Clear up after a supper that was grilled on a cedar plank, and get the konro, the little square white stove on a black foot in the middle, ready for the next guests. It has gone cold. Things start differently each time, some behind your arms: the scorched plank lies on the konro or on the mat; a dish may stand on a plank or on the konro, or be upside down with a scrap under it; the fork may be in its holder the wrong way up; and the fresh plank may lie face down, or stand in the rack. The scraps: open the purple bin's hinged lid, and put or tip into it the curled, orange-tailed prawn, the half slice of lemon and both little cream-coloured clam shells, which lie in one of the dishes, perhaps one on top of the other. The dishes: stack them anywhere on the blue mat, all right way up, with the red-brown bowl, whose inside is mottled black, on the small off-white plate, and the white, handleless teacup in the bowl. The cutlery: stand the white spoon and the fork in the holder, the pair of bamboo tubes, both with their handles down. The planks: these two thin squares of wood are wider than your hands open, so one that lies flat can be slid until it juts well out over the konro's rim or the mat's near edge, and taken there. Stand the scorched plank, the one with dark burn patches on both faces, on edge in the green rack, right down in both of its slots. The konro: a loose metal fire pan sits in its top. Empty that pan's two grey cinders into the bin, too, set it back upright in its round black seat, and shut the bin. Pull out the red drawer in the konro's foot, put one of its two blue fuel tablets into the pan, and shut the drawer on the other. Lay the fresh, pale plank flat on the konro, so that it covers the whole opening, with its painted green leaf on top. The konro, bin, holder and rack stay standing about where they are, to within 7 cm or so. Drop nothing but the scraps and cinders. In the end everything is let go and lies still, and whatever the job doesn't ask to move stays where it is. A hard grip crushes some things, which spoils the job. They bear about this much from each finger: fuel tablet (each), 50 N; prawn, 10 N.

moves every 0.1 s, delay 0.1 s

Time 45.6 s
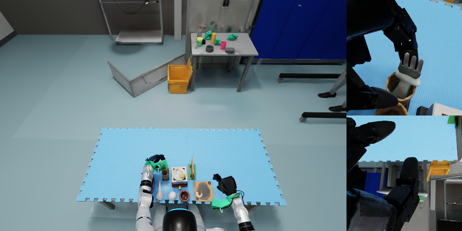C551 R555746328475585546458448574039e576728251 L477767362549586488480498402033e456726301

L489479503502500502505
L490478503504499503505
L483477502508500509510
L475474503511501514510
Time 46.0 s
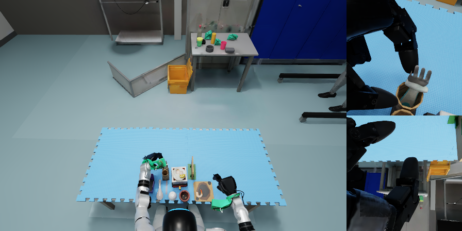C551 R555746328475585546458448574039e576728251 L472760363545589492480501402034e453727299

L475476502512502516511
L480480500511503514510
L485480490513506517513
L487477482515509521511
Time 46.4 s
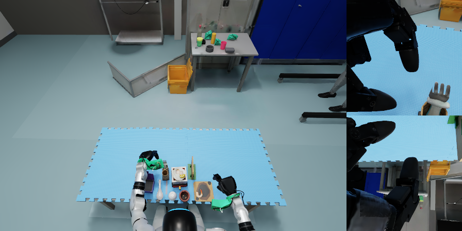C551 R555746328475585546458448574039e576728251 L464753363526596503474510404040e446729295

L496477473518514523514
L502478469518518524512
L508487465517522522514
L510494463515524521512
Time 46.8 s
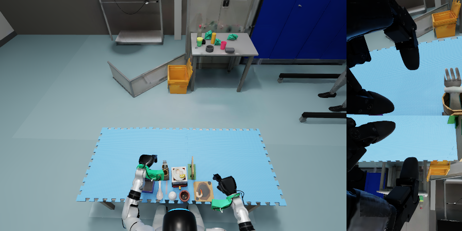C551 R555746328475585546458448574039e576728251 L463748352500598519451516415048e438731285

L512505462513525518513
L512511462512525517511
L511520464510526514512
L510525465509526513510
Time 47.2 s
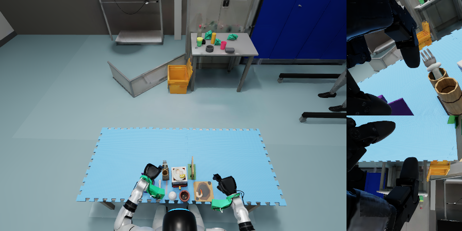C551 R555746328475585546458448574039e576728251 L467753338488594533423512438055e431732275

L507532467507525511508
L505537468506524509507
L504540468505523508506
L504543467504522507506
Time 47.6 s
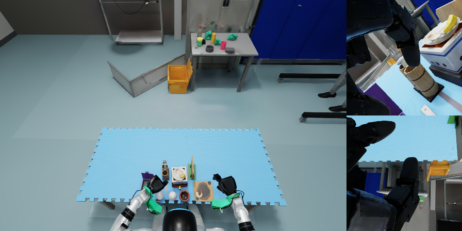C551 R555746328475585546458448574039e576728251 L470766325490589544406506466058e428732268

L500543473503521506506
L497544479502520505506
L495535488500515504505
L494526495500511503505
